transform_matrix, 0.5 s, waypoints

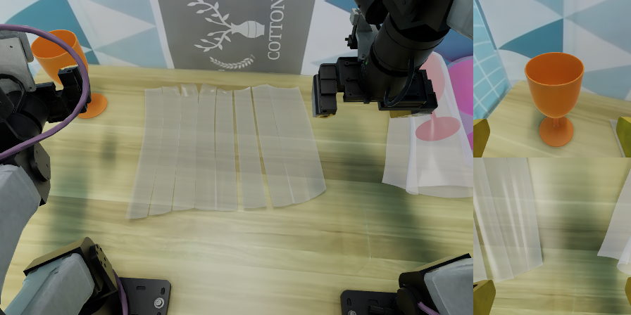R 255 -147 171, 24 0 -97, 3 -100 1, 94. L 296 353 187, 94 26 -23, 27 -96 -1, 93. Camera -84 3 551, 55 6 -83, 6 -100 -3
right matrix: 0.971 0.033 0.238 0.255 0.035 -0.999 -0.002 -0.147 0.238 0.010 -0.971 0.171; gripper: 0.094
left matrix: 0.230 0.268 0.936 0.296 0.049 -0.963 0.264 0.353 0.972 -0.015 -0.234 0.187; gripper: 0.093

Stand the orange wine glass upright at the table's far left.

left matrix: 0.337 0.250 0.908 0.291 0.086 -0.968 0.235 0.348 0.938 -0.001 -0.347 0.161; gripper: 0.094
